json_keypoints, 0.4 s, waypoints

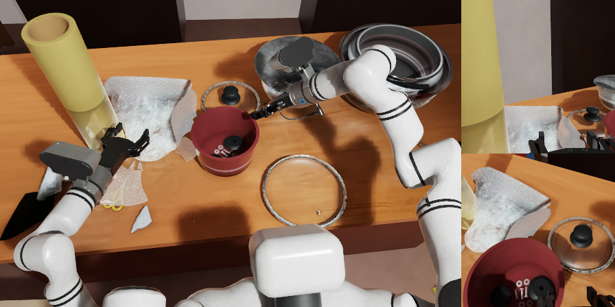R 503 2 165, 40 47 -79, 68 -73 -9, 47. L 432 317 183, 93 -27 -25, -29 -96 -4, 62. Camera -60 102 816, 55 -2 -83, -4 -100 0
{"right": {"points": [455.5, -54.4, 259.4, 480.1, 26.9, 168.2, 526.1, -22.0, 162.0]}, "left": {"points": [319.9, 348.8, 212.9, 420.0, 277.6, 181.4, 443.4, 356.1, 185.0]}}

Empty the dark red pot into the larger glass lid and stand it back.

{"right": {"points": [461.5, -37.1, 260.4, 482.4, 43.9, 168.1, 529.2, -3.1, 161.5]}}
